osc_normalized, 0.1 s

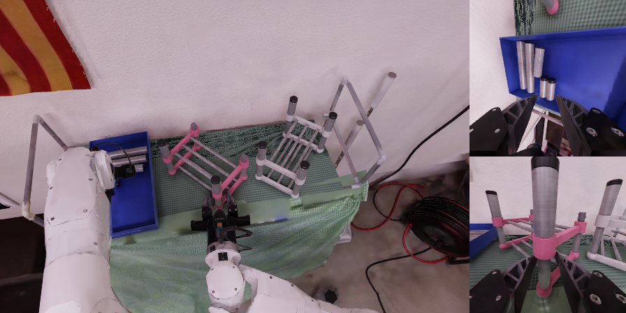R 584 119 42, 97 -6 -25, -6 -100 1, 37. L 657 404 87, 41 16 -90, -90 -8 -42, 40. Camera 264 126 813, 49 -8 -87, -16 -99 0

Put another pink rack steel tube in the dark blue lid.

[0.005, -0.006, 0.005, 0.004, -0.001, -0.017, 1.00, -0.070, -0.121, 0.085, -0.117, -0.033, 0.037, 0.08]
